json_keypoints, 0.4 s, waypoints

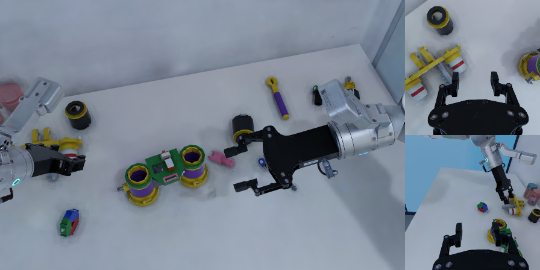R 469 -117 219, 0 98 -20, 99 3 13, 46. L 618 157 102, 52 -32 -79, -56 -83 -3, 47. Camera 205 -3 744, 53 -12 -84, -21 -98 0
{"right": {"points": [468.8, -234.3, 243.3, 436.1, -117.6, 215.1, 501.6, -115.9, 223.6]}, "left": {"points": [555.9, 195.2, 197.2, 599.3, 129.2, 100.8, 637.0, 184.9, 103.2]}}

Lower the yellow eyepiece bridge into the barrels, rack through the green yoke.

{"right": {"points": [466.2, -225.3, 240.0, 424.7, -109.9, 218.9, 490.1, -105.0, 219.1]}, "left": {"points": [556.6, 228.1, 188.5, 615.1, 170.2, 94.7, 641.7, 232.8, 97.4]}}
